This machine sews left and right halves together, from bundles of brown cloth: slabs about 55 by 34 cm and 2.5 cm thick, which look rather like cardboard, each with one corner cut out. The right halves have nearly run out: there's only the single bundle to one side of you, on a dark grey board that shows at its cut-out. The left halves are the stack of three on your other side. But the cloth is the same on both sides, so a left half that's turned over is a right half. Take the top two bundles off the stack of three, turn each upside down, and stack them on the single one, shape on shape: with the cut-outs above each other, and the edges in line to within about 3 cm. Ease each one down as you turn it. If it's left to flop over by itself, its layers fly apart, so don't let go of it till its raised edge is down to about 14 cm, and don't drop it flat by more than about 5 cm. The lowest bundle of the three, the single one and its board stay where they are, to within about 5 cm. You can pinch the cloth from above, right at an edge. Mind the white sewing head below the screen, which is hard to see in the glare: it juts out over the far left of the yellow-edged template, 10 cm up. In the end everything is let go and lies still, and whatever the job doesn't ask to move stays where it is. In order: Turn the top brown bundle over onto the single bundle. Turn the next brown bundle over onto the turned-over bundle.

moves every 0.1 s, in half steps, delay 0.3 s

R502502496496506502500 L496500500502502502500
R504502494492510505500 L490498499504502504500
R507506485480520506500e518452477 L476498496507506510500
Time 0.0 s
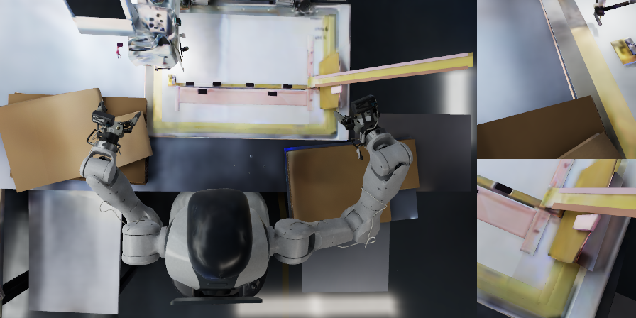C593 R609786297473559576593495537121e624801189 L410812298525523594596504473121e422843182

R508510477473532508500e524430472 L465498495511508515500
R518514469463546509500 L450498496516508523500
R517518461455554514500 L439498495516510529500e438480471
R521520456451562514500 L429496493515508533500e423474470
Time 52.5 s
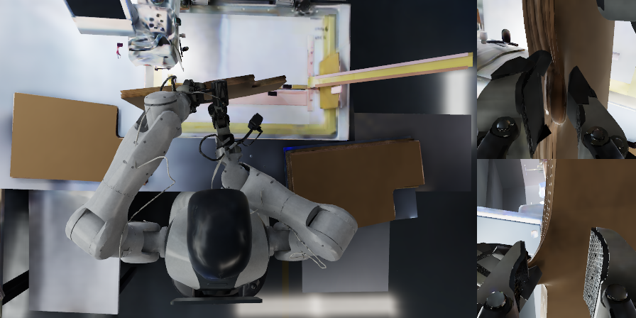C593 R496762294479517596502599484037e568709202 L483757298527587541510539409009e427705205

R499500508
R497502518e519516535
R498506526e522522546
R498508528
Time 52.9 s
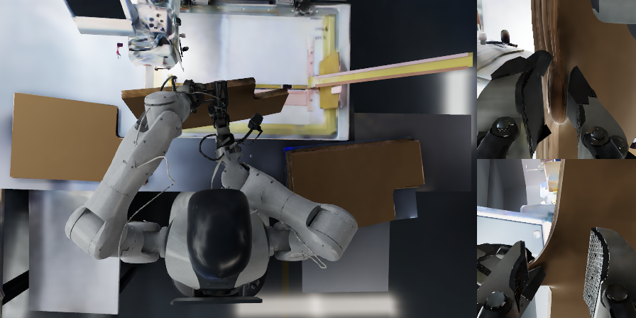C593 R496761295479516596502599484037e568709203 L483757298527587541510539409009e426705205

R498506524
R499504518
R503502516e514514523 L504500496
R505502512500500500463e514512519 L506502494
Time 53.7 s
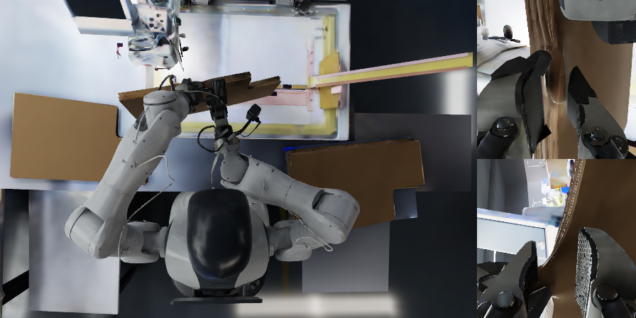C593 R494760301477515596502599485014e571713212 L481758299526587541511540409009e426705206

hold
hold
hold
hold
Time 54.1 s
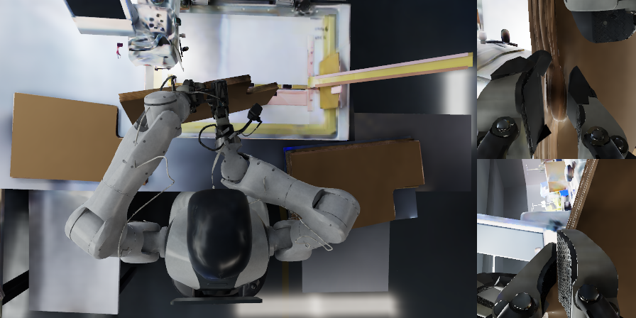C593 R495762302478516596502599484000e572714212 L482757298527587541510539409009e426705205

hold
hold
hold
hold
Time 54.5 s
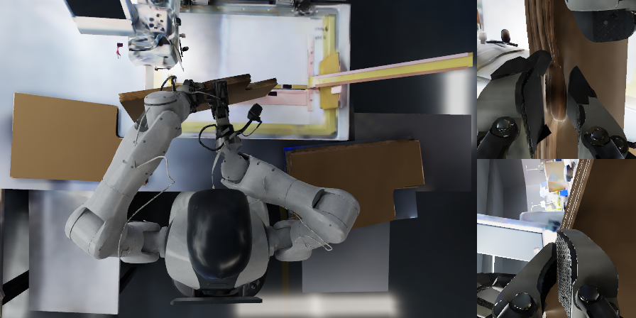C593 R495762302478516596502599484000e571714212 L482757298527587541510539409009e426705205

hold
hold
hold
hold
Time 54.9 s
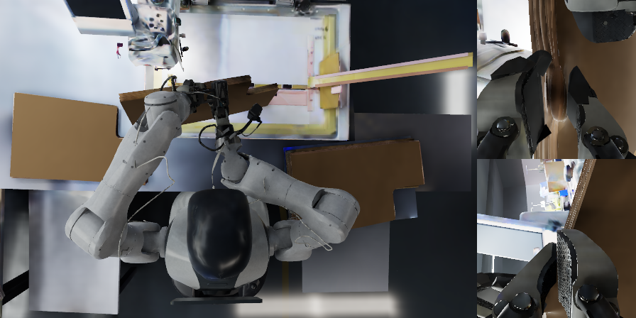C593 R495762302478516596502599484000e571714212 L483757298527587541510539409009e426705205

hold
hold
hold
hold
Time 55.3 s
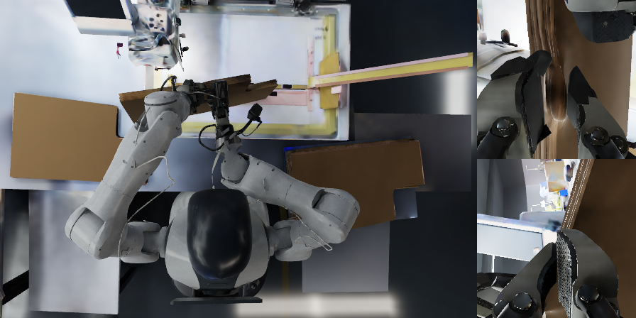C593 R495762302478516596502599484000e571714212 L483757298527587541510539409009e426705205

hold
hold
hold
hold
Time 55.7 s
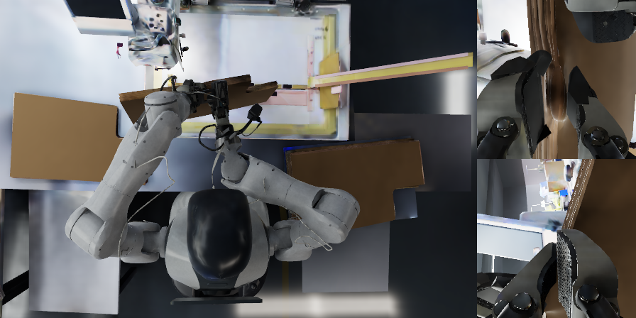C593 R495762302478516596502599484000e571714212 L483757298527587541510539409009e426705205

hold
hold
hold
hold
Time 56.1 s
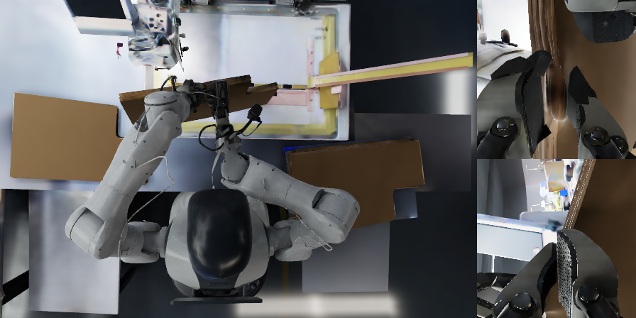C593 R495762302478516596502599484000e571714212 L483757298527587541510539409009e426705205

hold
hold
hold
hold
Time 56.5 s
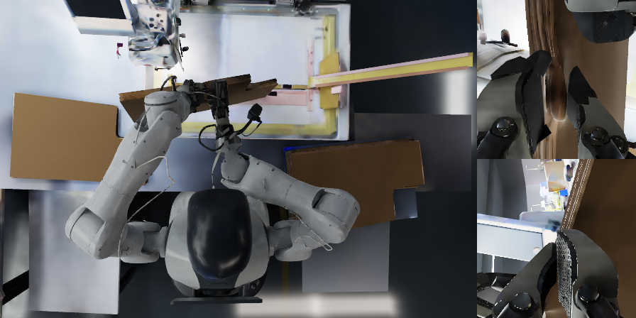C593 R495762302478516596502599484000e571714212 L483757298527587541510539409009e426705205

hold
hold
hold
hold
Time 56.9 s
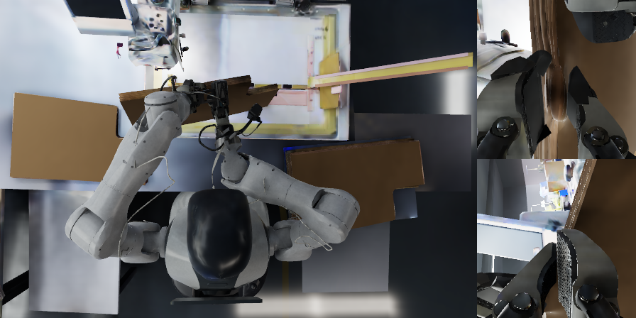C593 R495762302478516596502599484000e571714212 L483757298527587541510539409009e426705205

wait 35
R500502500500500500536
R500506500500500500536
R500508500500500500527
R498502502500500502509 L500506498
R497496508e507510515 L500506498
R497496512e505510518 L500506498
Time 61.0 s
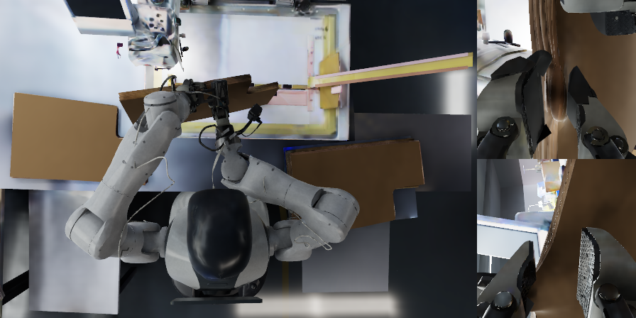C593 R495764301478517596503599483030e571714213 L483756299527587541511540409009e426705205

R499492512 L504504498
R501490510 L506502496
R501490508 L506502496
R503490508 L506502494
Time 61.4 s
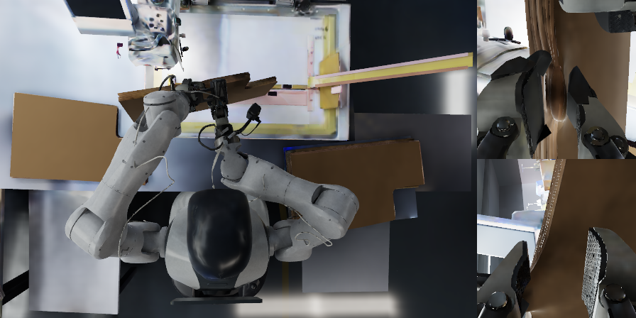C593 R495765302478517596503598483034e571715215 L482757299526587542511540409009e426705205

R503490508502502502465 L506502494
R502490506502502502465 L506502494
R502494504502502502479 L506500498
L502496502
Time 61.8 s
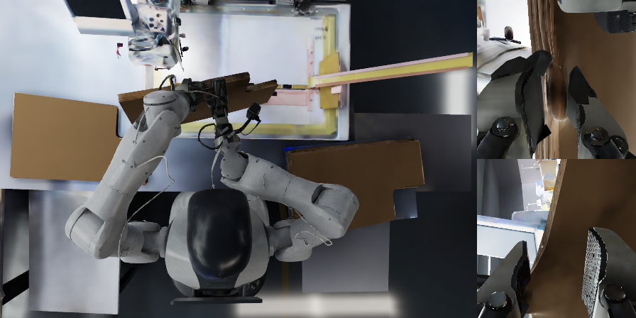C593 R494765302478517596503598483028e571715215 L482757299526587541511540409009e426705205

L500496502
L500496502
hold
hold
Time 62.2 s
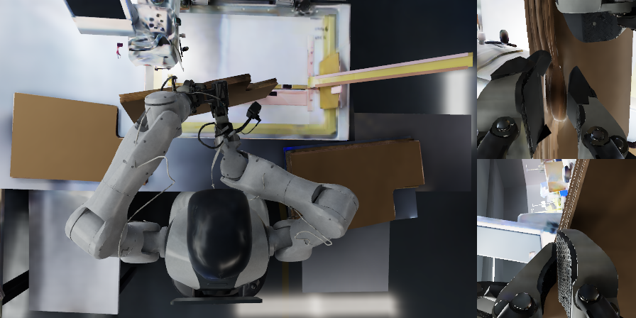C593 R495763303478516596502599484000e571715215 L483758298527588540510539408009e426705205

hold
hold
hold
hold
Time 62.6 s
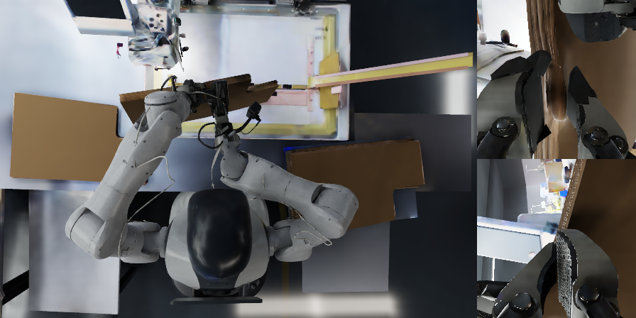C593 R495763303478516596502599484000e571715215 L483757298527587540510539409009e426705205

hold
hold
hold
hold
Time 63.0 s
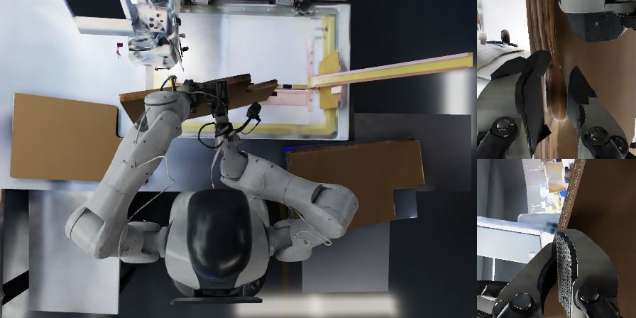C593 R495763303478516596502599484000e571715215 L483757298527587541510539409009e426705205

hold
hold
hold
hold
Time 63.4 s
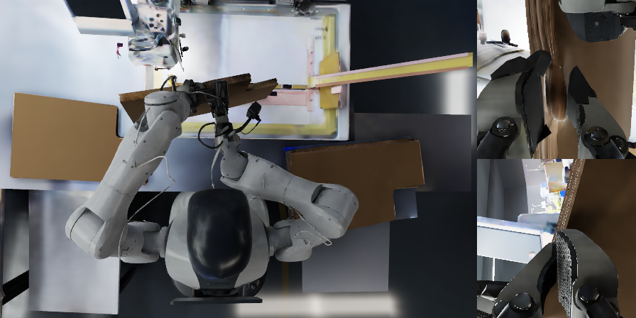C593 R495763303478516596502599484000e571715215 L483757298527587541510539409009e426705205

hold
hold
hold
hold
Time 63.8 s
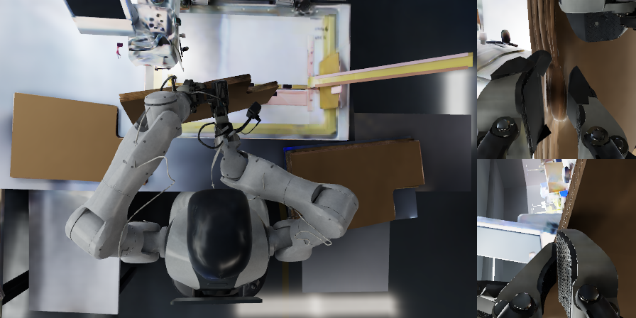C593 R495763303478516596502599484000e571715215 L483757298527587541510539409009e426705205

hold
hold
hold
hold
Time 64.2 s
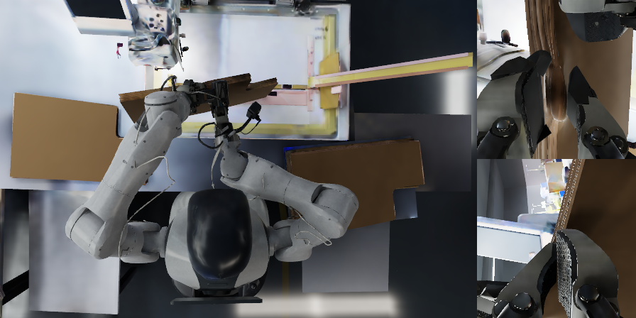C593 R495763303478516596502599484000e571715215 L483757298527587541510539409009e426705205

hold
hold
hold
hold
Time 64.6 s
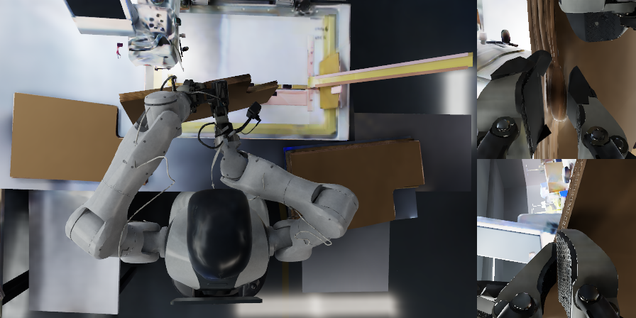C593 R495763303478516596502599484000e571715215 L483757298527587541510539409009e426705205

hold
hold
hold
hold
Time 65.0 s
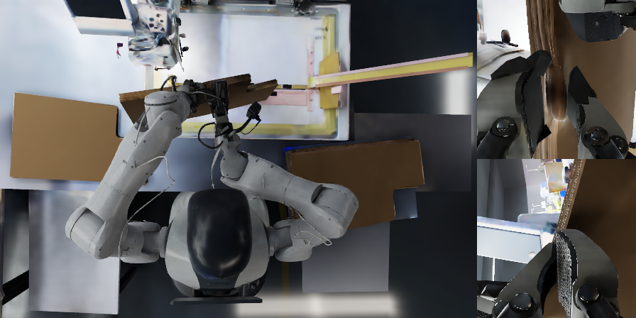C593 R495764303478516596502599484000e571715215 L483757298527587541510539409009e426705205

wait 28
R500504500500500500540
R500508500500500500540
R500512500498500498531
R500504502500500500512 L498506500
R501498508 L498506498
R503496512 L500506498
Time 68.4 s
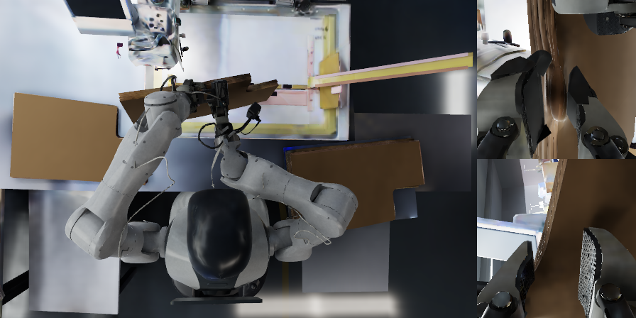C593 R495766303478517596503599483033e571715215 L483756299527587541510540409009e426705205

R505494514 L500504498
R507492515 L502504498
R507490513 L502504498
R507490512 L502502496
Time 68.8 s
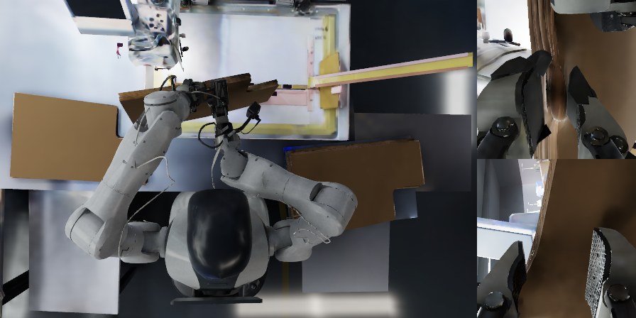C593 R495767303478517596503598483040e571716216 L482757299527587541511540409009e426705205

R507490510 L502502496
R509490509 L502502496
R509490509 L502502496
R507490510 L502502496
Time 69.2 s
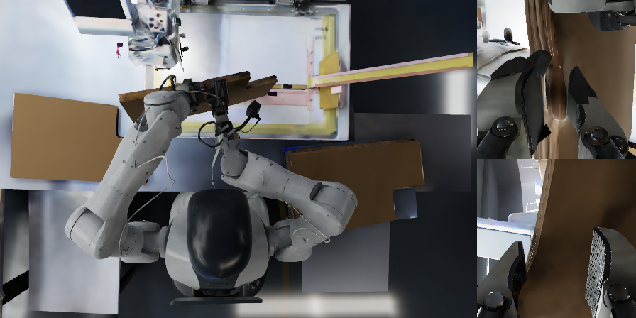C593 R494767304477517596504598483040e571716216 L482757299527587542511540409009e426705205

R507490510 L502502496
R509490509 L502502496
R509490509 L502502496
R507490510 L502502496
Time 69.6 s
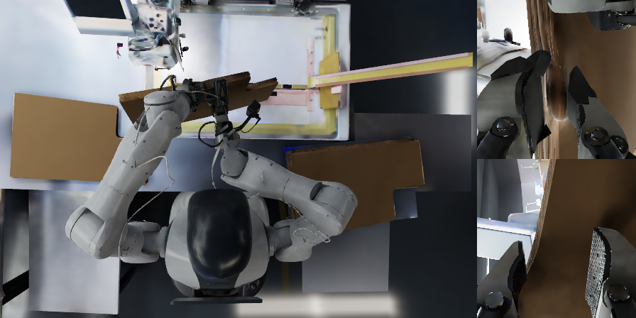C593 R494767304477517596504598483040e571716216 L482757299527587542511540409009e426705205

R507490508 L502502496
R509490507500502502460 L502502496
R509490509500502502460 L502502496
R509494507500504502473 L504500496
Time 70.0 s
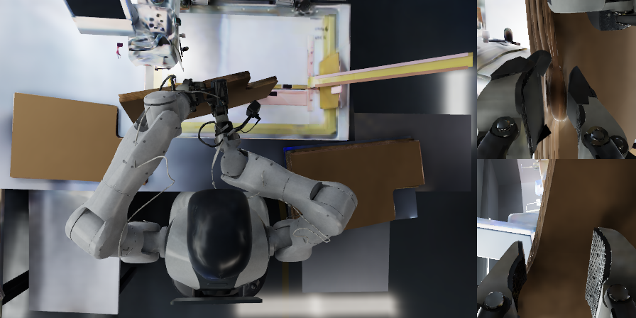C593 R494767304477517596504598483040e571716216 L482757299527587542511540409009e426705206

R506500504500502500493 L504496498
R502498504 L502496498
L502496500
L502496500
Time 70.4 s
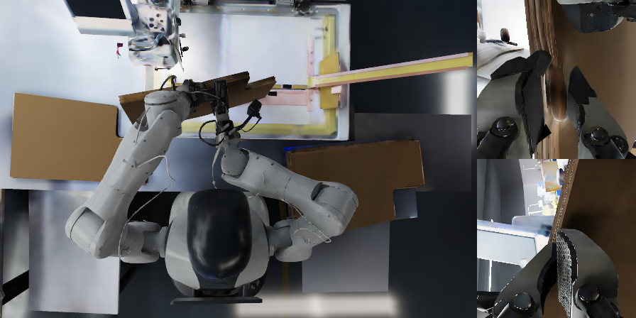C593 R495766305478517596503599483000e571716216 L482758299527587540510539409009e426705206

hold
hold
hold
hold
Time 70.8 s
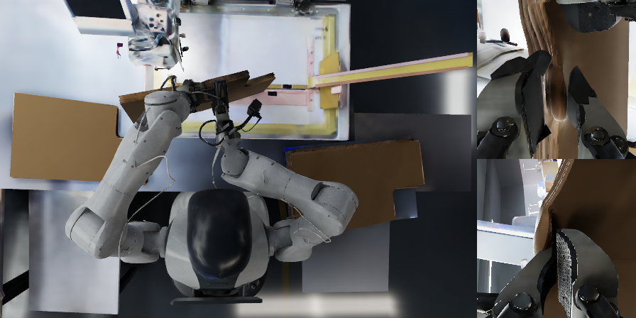C593 R495766305478517596503599483000e571716216 L482758299527587541510539409009e426705206

hold
hold
hold
hold
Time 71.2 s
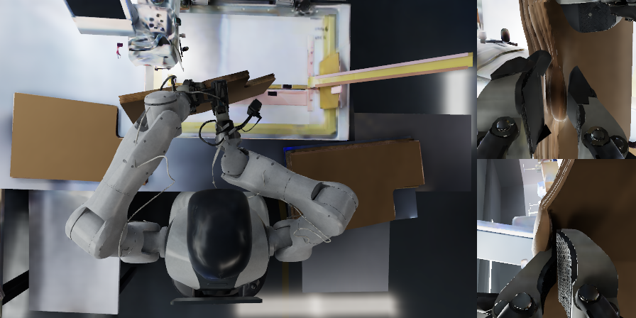C593 R495766305478517596503599483000e571715216 L482758299527587541510539409009e426705206

Re481486481
Re463472463
Re455472459
hold
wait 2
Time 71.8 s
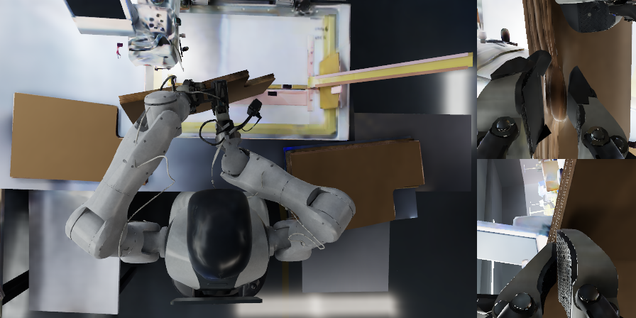C593 R495766305478517596502599483000e568713212 L482758299527587541510539409009e426705206

hold
R508498495496502506540
R511498491493502513540
R513492489493500517540e558520520
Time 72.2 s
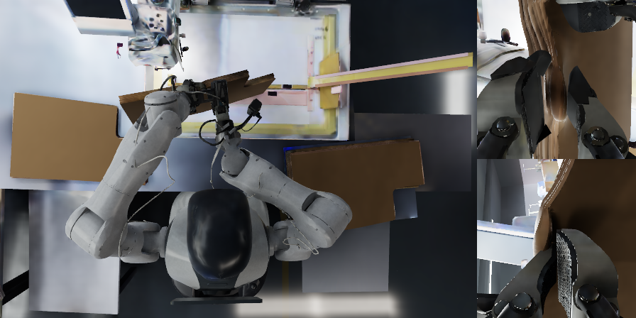C593 R495766305478517596503599483000e566712210 L482758299527587541510539409009e426705206

R511484489495500518522e566528525 L496508498
R513484491494502521510 L496510498
R515482493494502521505 L492510501
R512486501497502514489e539522515 L492510501
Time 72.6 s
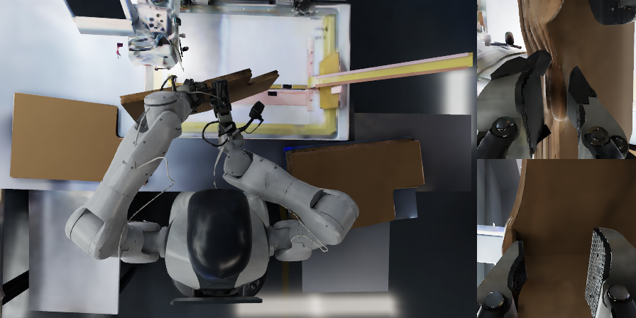C593 R497767303477521595497597478042e571713212 L483756299528587541510540409010e426705205

R509488509500502506489e528522522 L490510501
R505492514500502504493 L490510501
R505490516 L490510501
R505490518 L492510501
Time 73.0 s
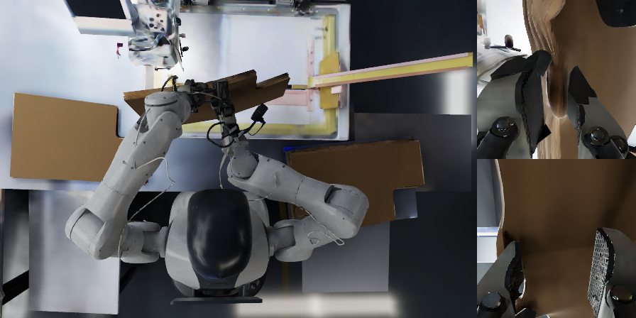C593 R498766302475522594488596474040e579717215 L484756298529586541510540409009e426705205

R505490518 L492510501
R507490513e509512513 L494510498
R509490511e509512511 L494510498
R509490509502504504465 L494510498
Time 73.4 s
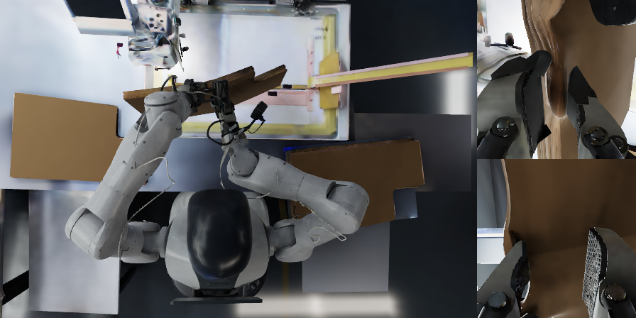C593 R498766303474522594487596474035e581719217 L483756299528586542511540409009e426705205

R509490509502504502465 L496510498
R508496505500504502478 L496506498
R506500502
R504498502
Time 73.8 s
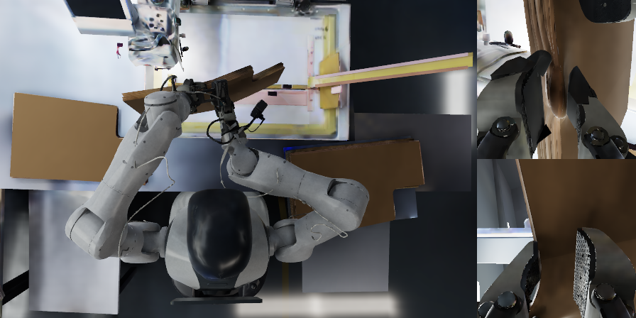C593 R498765304474521594487596475012e581720218 L483757299527587541510540409009e426705205

hold
hold
hold
hold
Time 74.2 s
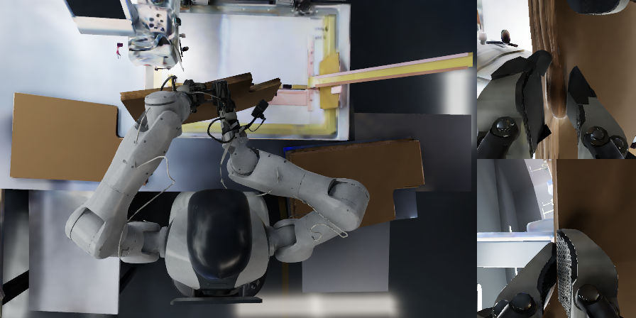C593 R499765305475521595486596475000e582720218 L483757298527587541510539409009e426705205

hold
hold
hold
hold
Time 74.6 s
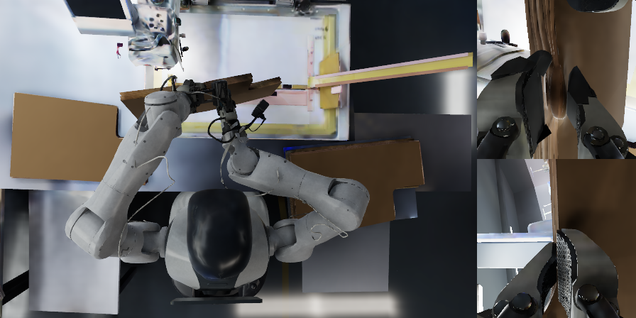C593 R499765305476521595486596475000e582720218 L483757298527587540510539409009e426705205

hold
hold
hold
hold
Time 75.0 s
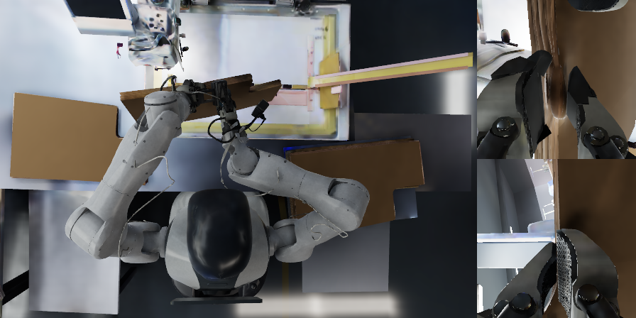C593 R499765305476521595486596475000e582720218 L482757298527587541510539409009e426705205

hold
hold
hold
hold
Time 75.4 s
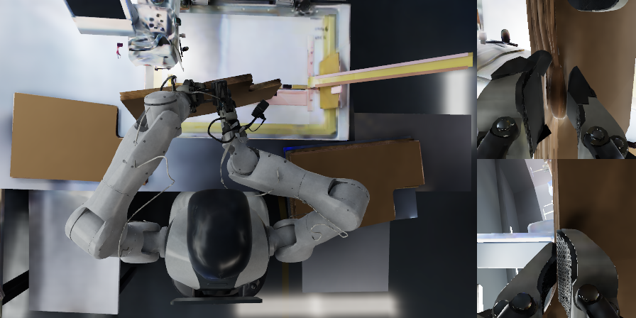C593 R499765305476521595486596475000e582720218 L482757298527587541510539409009e426705205

hold
hold
hold
hold
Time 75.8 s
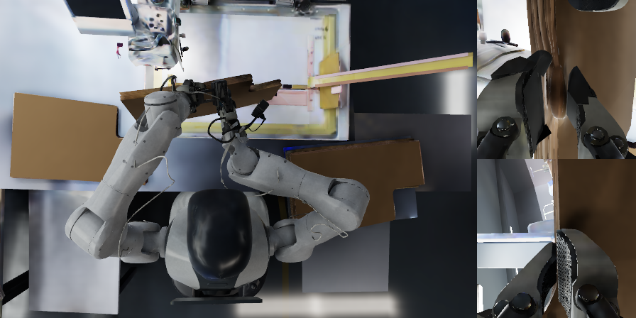C593 R499765305476521595486596475000e582720218 L482757298527587541510539409009e426705205

hold
hold
hold
hold
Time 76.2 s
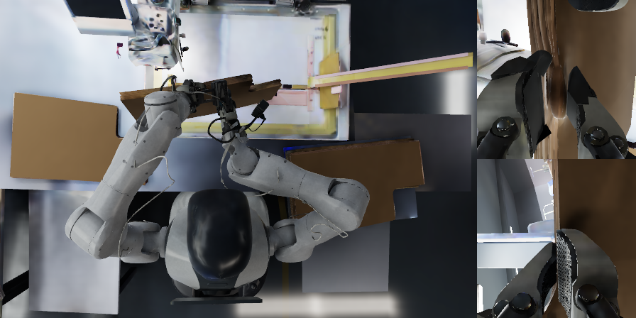C593 R499765305476521595486596475000e582720218 L482757298527587541510539409009e426705205

R499498486500500496540
R498496474500500494540
R497496464502498494540
R497498464502498494521
R499498464502498494508e510500493
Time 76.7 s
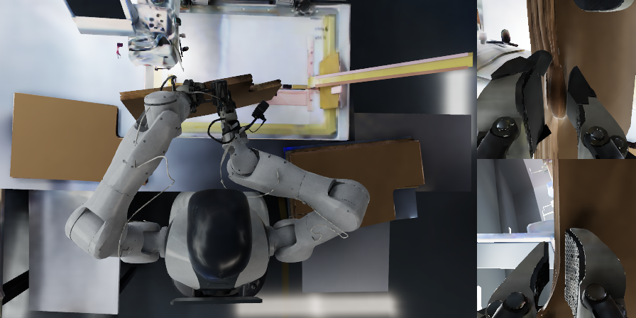C593 R499765303476522595487596475019e582720217 L482757298527587541510539409009e426705205

R497496466e512502495
R498500478
R499502492
hold
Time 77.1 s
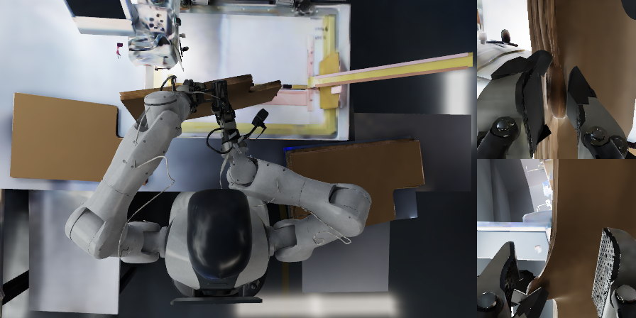C593 R499764297476521595491597476049e582719215 L482757298527587541510539409009e426705205

hold
hold
hold
hold
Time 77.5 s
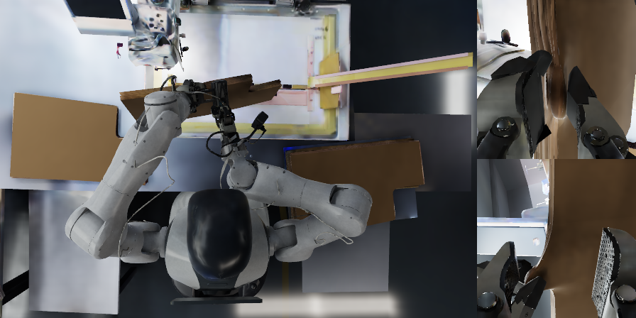C593 R499764295476521595491597476049e583719215 L482757298527587541510539409009e426705205

hold
hold
hold
hold
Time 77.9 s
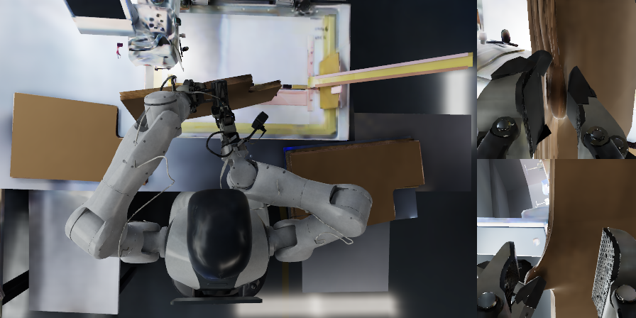C593 R499764295476521595491597476049e583719215 L482757298527587541510539409009e426705205

hold
hold
hold
hold
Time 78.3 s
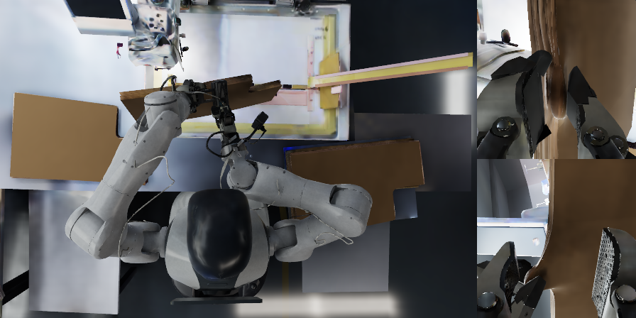C593 R499764295476522595491597476049e583719215 L482757298527587541510539409009e426705205

hold
hold
hold
hold
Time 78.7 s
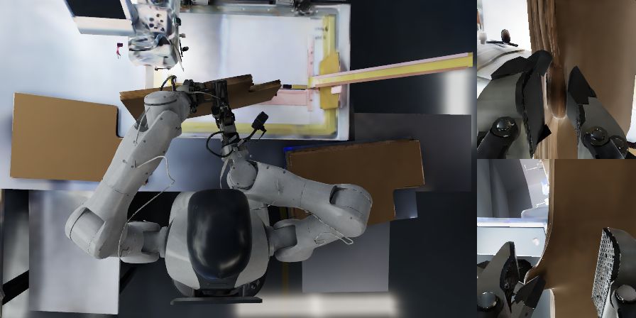C593 R499764295476522595491597476049e583719215 L482757298527587541510539409009e426705205

hold
hold
hold
hold
